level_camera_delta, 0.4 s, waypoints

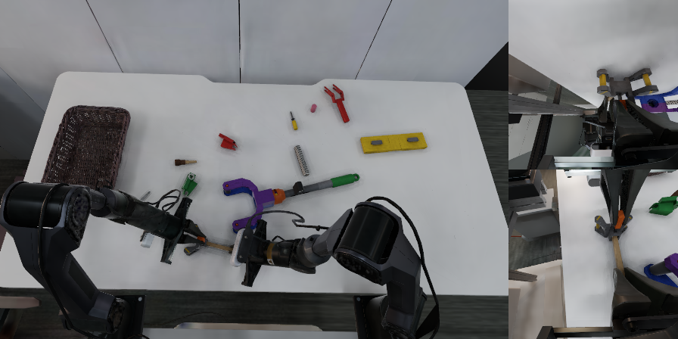R -28 882 161, -70 69 17, 24 0 97, 9. L -120 851 184, 69 71 -17, 23 0 97, 9. Camera 903, 2 91 41, 100 -3 0

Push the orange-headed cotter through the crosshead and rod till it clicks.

R501500500500500500491 L499508500500499501491
